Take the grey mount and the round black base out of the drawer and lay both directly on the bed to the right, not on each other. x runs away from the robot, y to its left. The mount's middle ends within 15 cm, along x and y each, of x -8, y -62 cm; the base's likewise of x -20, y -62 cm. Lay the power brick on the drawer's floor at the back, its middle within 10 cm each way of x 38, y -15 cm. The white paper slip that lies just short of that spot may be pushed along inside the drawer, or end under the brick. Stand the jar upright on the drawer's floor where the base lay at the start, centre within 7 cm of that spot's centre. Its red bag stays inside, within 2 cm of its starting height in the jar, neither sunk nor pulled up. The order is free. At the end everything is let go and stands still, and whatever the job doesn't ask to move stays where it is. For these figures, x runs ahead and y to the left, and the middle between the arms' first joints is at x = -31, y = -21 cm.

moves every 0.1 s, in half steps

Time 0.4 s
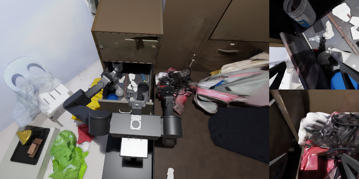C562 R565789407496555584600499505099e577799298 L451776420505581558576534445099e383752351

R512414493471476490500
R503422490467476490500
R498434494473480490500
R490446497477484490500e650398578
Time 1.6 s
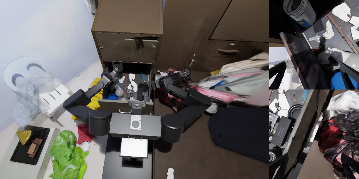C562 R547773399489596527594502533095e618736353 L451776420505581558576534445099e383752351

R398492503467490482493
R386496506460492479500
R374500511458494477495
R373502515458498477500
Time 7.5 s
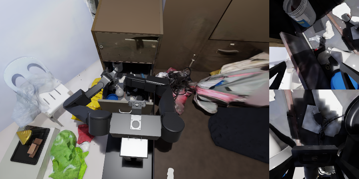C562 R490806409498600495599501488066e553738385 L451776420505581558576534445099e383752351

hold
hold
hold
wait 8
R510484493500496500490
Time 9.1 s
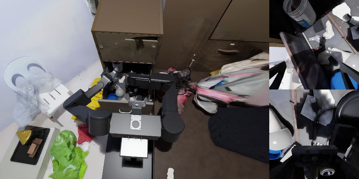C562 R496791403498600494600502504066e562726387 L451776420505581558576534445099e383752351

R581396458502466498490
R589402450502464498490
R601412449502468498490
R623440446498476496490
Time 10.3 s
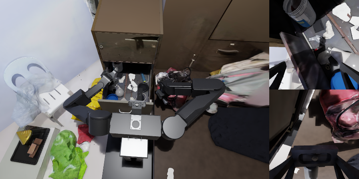C562 R558773372508599489592497539066e618694357 L451776420505581558576534445099e383752351

R571580391490496495490
R554590386488496495490
R554598374483496493490
R550598378486496495490e541592447
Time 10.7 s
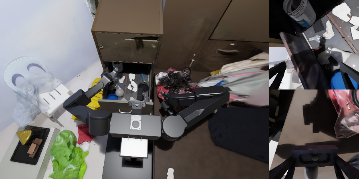C562 R571791353514598489589492545066e626704349 L451776420505581558576534445099e383752351

R552598378486498495490e544600435
R543614389484506499490
R535620421490502497490
R531618454489502493490
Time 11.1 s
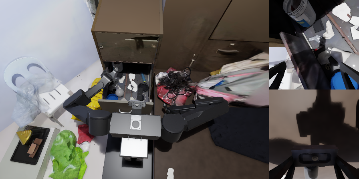C562 R577812336514598483589496546066e630722342 L451776420505581558576534445099e383752351

R522610476493502492490e495588480
R512582495e498574472
R513562491498506496490
R514530501500504496517
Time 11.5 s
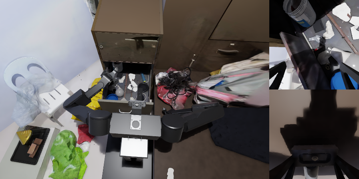C562 R579826334516597482589494546066e629733340 L451776420505581558576534445099e383752351

R504514504500502498517e501512492
R502508494498500500515
R506510494
R512508495
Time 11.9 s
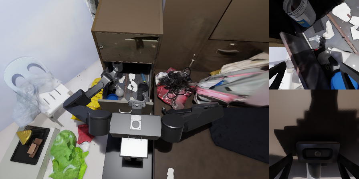C562 R577826335515597481588496547081e629734339 L451776420505581558576534445099e383752351

R512508495
R512508495
R512508495
R512508495
R512508495
R510506495
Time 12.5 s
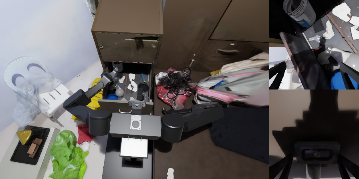C562 R578827334515597481588495546081e629735339 L451776420505581558576534445099e383752351

R506502498
R504502500
R504502500
R504500500
R504500498
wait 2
R504500498
R504500498
R504500498
R504500498
hold
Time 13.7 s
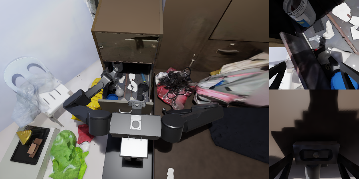C562 R578827334516597481589495546081e629734339 L451776420505581558576534445099e383752351

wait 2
R500480502
R498458502
R491420511
R477388522504498506500e524452470
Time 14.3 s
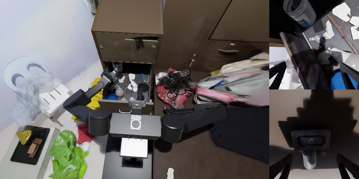C562 R580818335518596479589493545081e631730337 L451776420505581558576534445099e383752351

R463378543511498509500e519452479
R454380555513502511500
R439388580517498513500
R432400597521496515500
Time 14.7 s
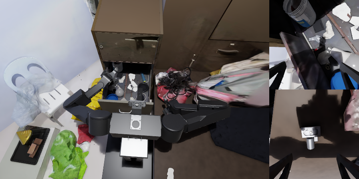C562 R574797346514598485591493541081e633720336 L451776420505581558576534445099e383752351

R427410601519494515500
R427410603519496513500e463454573
R429412605521498511500e457446577
R429414609525496508500
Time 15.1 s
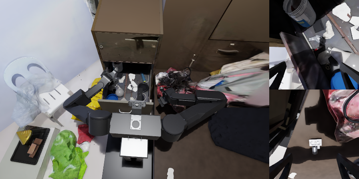C562 R563782362507600493592496540081e628713346 L451776420505581558576534445099e383752351

R417434602521500509500
R402448599519500511500
R384470588517498511500e407482603
R379482582519500509500e395484601
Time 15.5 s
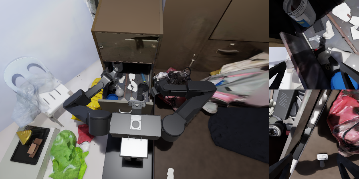C562 R543772382498600507593499536081e613711364 L451776420505581558576534445099e383752351

R377490577518498505494
R374500569515500507494
R382498566515500507494
R390504556511500507500e401510555
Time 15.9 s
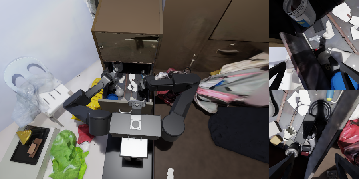C562 R524772395495598518594499535074e595712378 L451776420505581558576534445099e383752351

R415504542508500505500
R436500528504500504500
R465498514
R480500503
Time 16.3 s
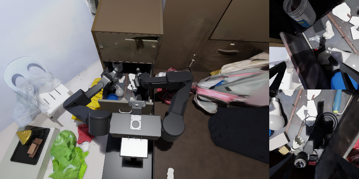C562 R512772402492597522594500534073e585713382 L451776420505581558576534445099e383752351

R486500497
R486500497
R486500497
R486500497
R486500495
R486500495
R486500495
R486500495
R486500495
R488500497
R492500499
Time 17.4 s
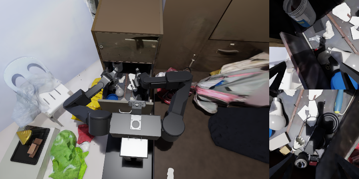C562 R511772401491597522594500535073e584713383 L451776420505581558576534445099e383752351

hold
hold
R496502500e496500502
R494512502502500502500e494504502
R494526502504504502500e492510503
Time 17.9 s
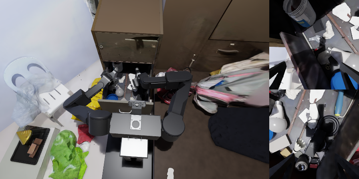C562 R510772403490596526594501534073e584714383 L451776420505581558576534445099e383752351

R496540500502506502500e490518503
R494554496500504502500e488524503
R498560500502508502500e490526503
R502564498504510502500e488528503
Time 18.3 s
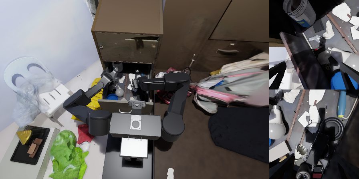C562 R508782404487594530596504529073e582719383 L451776420505581558576534445099e383752351

R502562496506508500500e486530503
R506562494506508498500e486530501
R507562491506508498500e486530501
R509558491506508496500e488528501
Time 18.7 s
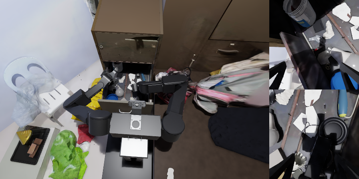C562 R509793404488592538597503522073e580724383 L451776420505581558576534445099e383752351

R511550489504508496500e488524501
R509542489504504496500e490520501
R509532491504502496500e492514501
R507524489e494508500
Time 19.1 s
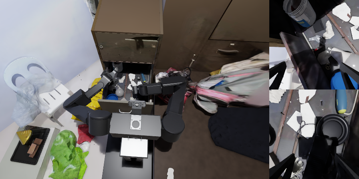C562 R510799403490590542598501519073e579728383 L451776420505581558576534445099e383752351

R503512492e494504500
R504506496
R504506496
R504506496
R504506496
R504506496
R504506496
R502504498
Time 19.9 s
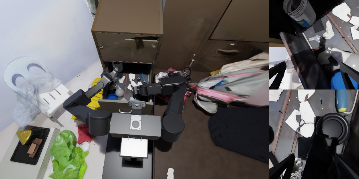C562 R511800403491590542598501519073e579729383 L451776420505581558576534445099e383752351

hold
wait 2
R506510494494510498493
R511518489488520497493
R501536492494516502495
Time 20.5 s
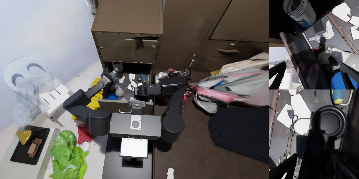C562 R513804401497592538599499511066e578733382 L451776420505581558576534445099e383752351

R496544500502510504500e503568480
R502550500504506502500e504564478
R499550492504504504500
R502524502504502502460
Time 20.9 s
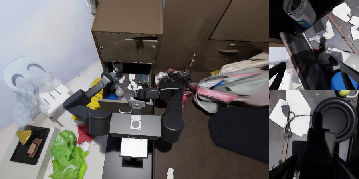C562 R512813401497591542600500508057e578744379 L451776420505581558576534445099e383752351

R504508502500502500460
R504496506502502500460
R504496506502502500460
R504496506500502500460
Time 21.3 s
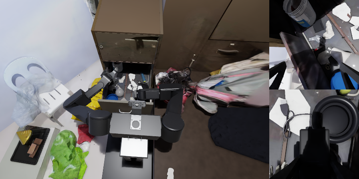C562 R512813401496591542600500508045e578744379 L451776420505581558576534445099e383752351

R504498504500502500460
R497476516498494502490
R492456525496486504490
R496440536498482502490
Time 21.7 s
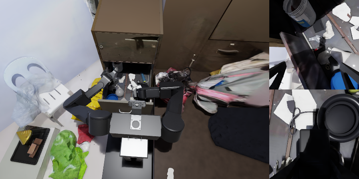C562 R509811401492593536599503516045e578739381 L451776420505581558576534445099e383752351

R497430544500482502490
R504450534502490502490
R513478521
R517496507
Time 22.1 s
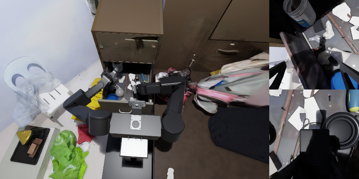C562 R507804404487593535597504523045e577729384 L451776420505581558576534445099e383752351

R517496507
R515494509
R515494509
R517494509
R515494507
R515494507
R515494507
R515494507
R515494507
R513494507
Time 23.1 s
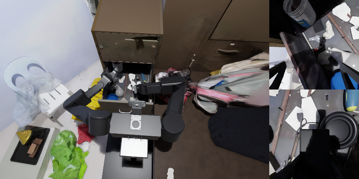C562 R509804405488593535597504522045e578729383 L451776420505581558576534445099e383752351

R504494504
R500494504
R500494504
R500494504
R500494504
R500494504
R500494504
R500494504
R500494504
R500496504
R500496504
R498498524504500500490
R493500547506498500490
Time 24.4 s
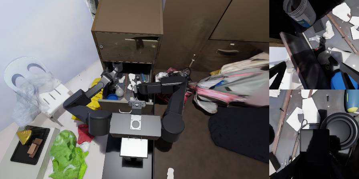C562 R509804406487593535597505523045e578728384 L451776420505581558576534445099e383752351

R492502585510496497490
R487504607512496497490
R481504628514496497490
R475506636516494499490
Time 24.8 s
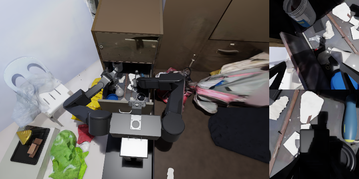C562 R506806426483591539596505529045e573724386 L451776420505581558576534445099e383752351

R482508644516496497490
R486508645516496497490
R487510639516498497490
R491518627514500495490
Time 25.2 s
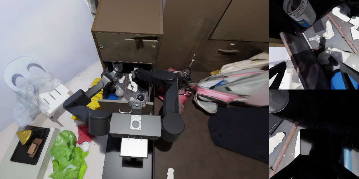C562 R501806452479586546593503536045e560725388 L451776420505581558576534445099e383752351

R499540598508502495490
R507562572504504496490
R511568539502506496490
R511556521502508496490
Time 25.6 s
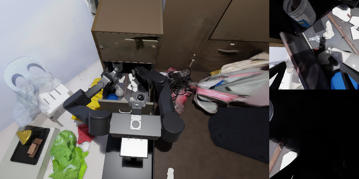C562 R502816465480585548594502535045e547732387 L451776420505581558576534445099e383752351

R500530506500502496520
R492512501500500496520
R482502499502496498518
R480502495
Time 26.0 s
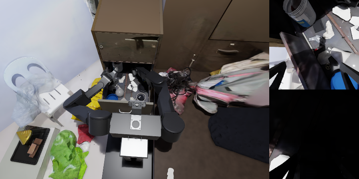C562 R504818466482586548594501534063e544734386 L451776420505581558576534445099e383752351

R481504493
R480504493
R481504493
R481504493
R481504493
R481504493
R481504493
R483504493
R490504495
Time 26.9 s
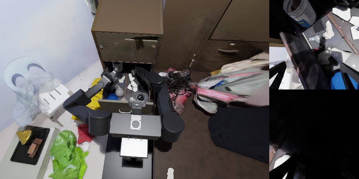C562 R502818465482585549594500535063e543734386 L451776420505581558576534445099e383752351

R498504496
R498504496
R498504496
R498504498
R498504498
R498504498
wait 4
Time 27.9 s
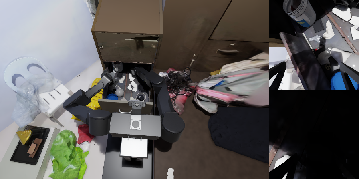C562 R502818466482585549594500535063e543734386 L451776420505581558576534445099e383752351

hold
R503482488
R506464478
R502446444492490501500
R517436429486490497500
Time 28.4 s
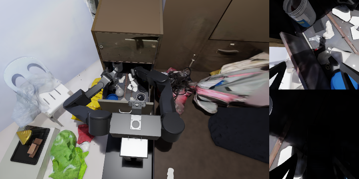C562 R504812460485587547594497535063e551728388 L451776420505581558576534445099e383752351

R517456393473482492500
R513480365465476486500
R516494351461474485492
R526490354459474483492
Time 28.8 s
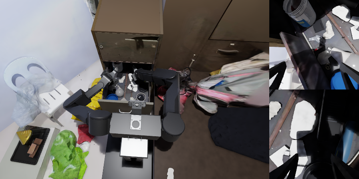C562 R507808434491597522588497548057e563718388 L451776420505581558576534445099e383752351

R536486377465478484486
R539484397471482486491
R533488420477488490492e541490491
R526490442485492493500e540502491
